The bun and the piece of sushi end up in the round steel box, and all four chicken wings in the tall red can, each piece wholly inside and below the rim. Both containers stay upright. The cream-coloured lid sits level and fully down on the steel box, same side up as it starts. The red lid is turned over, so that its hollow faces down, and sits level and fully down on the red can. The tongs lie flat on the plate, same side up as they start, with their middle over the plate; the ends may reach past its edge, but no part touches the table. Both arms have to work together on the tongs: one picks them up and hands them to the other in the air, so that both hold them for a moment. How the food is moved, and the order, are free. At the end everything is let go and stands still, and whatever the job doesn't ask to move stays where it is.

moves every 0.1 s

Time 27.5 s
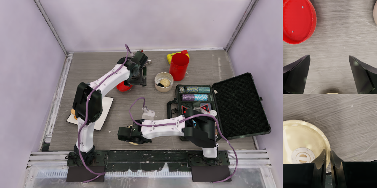C560 R497731323517585550597495476006 L482716391498591542600500503069

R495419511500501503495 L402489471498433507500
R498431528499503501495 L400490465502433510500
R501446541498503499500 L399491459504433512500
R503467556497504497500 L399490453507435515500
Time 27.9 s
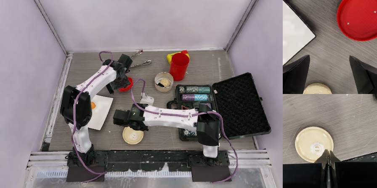C560 R493710334514586550596501471000 L455715382468590531580507560069

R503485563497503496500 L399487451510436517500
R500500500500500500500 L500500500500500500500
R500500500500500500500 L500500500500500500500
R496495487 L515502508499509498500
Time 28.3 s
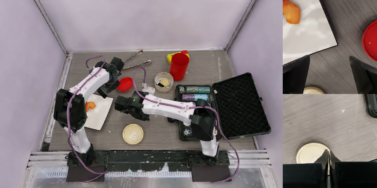C560 R496712341520586547595495469000 L445715379459587527564506577069

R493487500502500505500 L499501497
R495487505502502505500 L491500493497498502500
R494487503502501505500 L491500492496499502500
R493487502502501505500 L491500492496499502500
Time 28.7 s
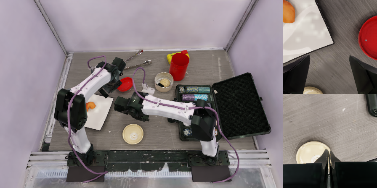C560 R495711342520586547595495469000 L446715380459587528564506576069

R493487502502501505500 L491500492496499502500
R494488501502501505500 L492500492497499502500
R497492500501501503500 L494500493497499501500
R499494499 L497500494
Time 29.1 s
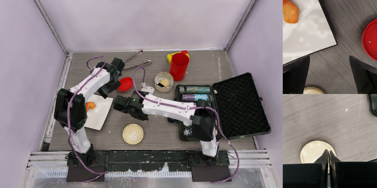C560 R494710342517586548595498469000 L445716379458587526563508577069

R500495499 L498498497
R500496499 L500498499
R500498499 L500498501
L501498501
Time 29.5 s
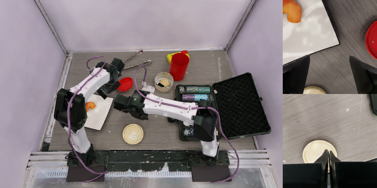C560 R494708342516586548595500468000 L444716378458587524563509577069

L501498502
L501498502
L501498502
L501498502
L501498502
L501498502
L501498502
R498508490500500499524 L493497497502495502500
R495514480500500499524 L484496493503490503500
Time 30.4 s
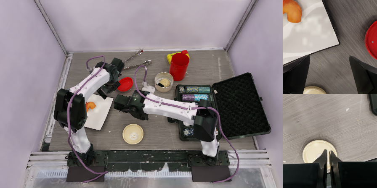C560 R493708342516586548594501467013 L444715378458587524562508578069

R494526461500500498521 L465493482505478508500
R494538445500499496500 L446492471507468513500
R498541446500500495500 L436491464508462517500
R500536456501502496500 L435490462509462519500
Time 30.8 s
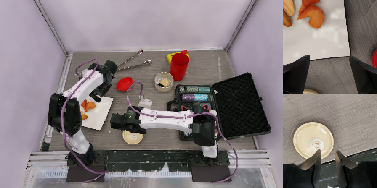C560 R491714326516586549596499471024 L431712371447583517539506592069

R502530474501504497500 L446490469508469518500
R505526485501504497500 L457492474507475517500
R506521492501503496500 L469495481505483514500
R505518496501502496500 L476497484503488512500
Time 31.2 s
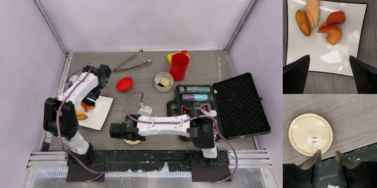C560 R490718322516586549595500467024 L421709365435576509515501599069

R504516496500500496500 L482498488501493509500
R505515497500500496500 L486499492500496507500
R505515498500500495500 L490500493499498506500
R506515498500500495500 L491501494498498506500
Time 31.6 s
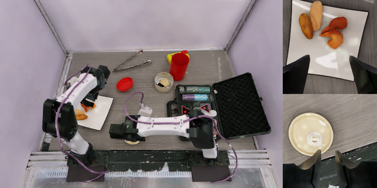C560 R490719321517586549594500467024 L419709364434574508511499599069

R505513498500499495500 L492502494497499506500
R504509498500499497500 L492502494497499506500
R501503500 L493502494497500505500
R500499501 L495503496497500504500
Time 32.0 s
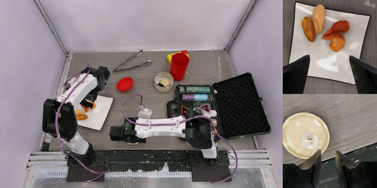C560 R492722321520585548594496467024 L417708363431572507510500600069

R500498501 L498502498498500502500
R501498501
R501498501 L501502500
R501498501 L501503501
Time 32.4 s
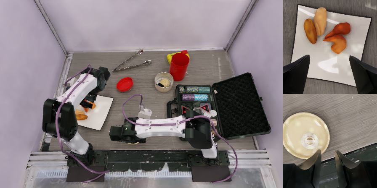C560 R492722321520585548594496467024 L416708362430571506510501600069

R500498501 L501503501
R500498501 L501502501
R500498501
R500498501
